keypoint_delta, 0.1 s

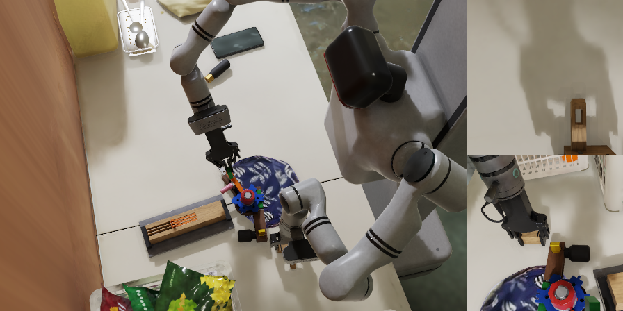R -13 1266 605, 33 79 -52, -94 21 -27, 6. L 138 1366 430, 0 100 0, -99 0 -11, 45. Camera 1385, 0 89 45, 100 0 0

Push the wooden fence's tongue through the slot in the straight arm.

R500500500495501499505499502 L500500500545500505455500495
